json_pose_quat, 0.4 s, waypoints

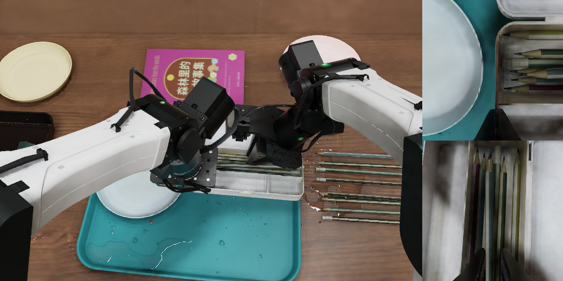R 349 -52 97, -3 52 -86, 100 0 -3, 13. L 312 61 92, 23 1 -97, -6 -100 -2, 2. Camera 1 -14 729, 52 5 -85, 4 -100 -4
{"right": {"position": [0.349, -0.052, 0.097], "rotation": [0.200, -0.685, -0.678, -0.178], "gripper": 0.013}, "left": {"position": [0.312, 0.061, 0.092], "rotation": [0.008, -0.993, 0.031, -0.116], "gripper": 0.002}}

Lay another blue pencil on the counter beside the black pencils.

{"right": {"position": [0.347, -0.054, 0.083], "rotation": [0.207, -0.689, -0.676, -0.161]}, "left": {"gripper": 0.000}}
